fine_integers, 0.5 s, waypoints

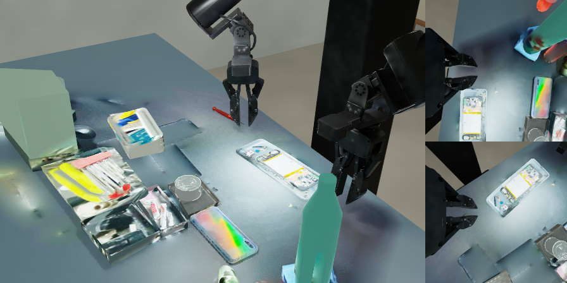R 93 -75 38, 1 12 -99, 82 -57 -6, 21. L 84 300 44, 13 2 -99, 14 -99 0, 27. Camera 769 901 733, -43 -72 -54, -86 51 1
9257,-7548,3824,-26897,-14086,-963,2074,8416,30046,4395,-31175,-2193,-2100,2721

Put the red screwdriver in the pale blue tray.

9203,-15590,3825,-21041,-21269,-1694,1988,8421,30033,4400,-31173,-2191,-2093,2675
